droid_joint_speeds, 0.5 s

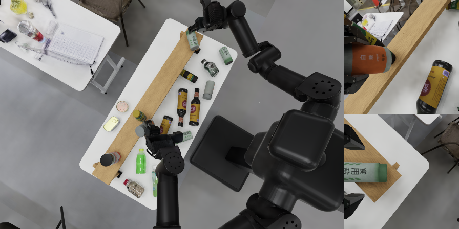R joints -47 -23 -14 -60 -100 68 -88, 586 -421 233, 34 -7 -94, -68 -70 -20, 80. L joints -109 55 -129 -116 -22 17 -39, 538 191 251, 60 -15 -78, -38 81 -45, 52. Camera 397 176 1124, 7 -12 -99, -86 -51 0

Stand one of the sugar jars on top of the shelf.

[0.02, -0.07, 0.13, -0.01, -0.13, -0.09, 0.02, 0.26, -0.13, 0.00, -0.26, 0.18, -0.60, -0.45, 0.18, 0.70]
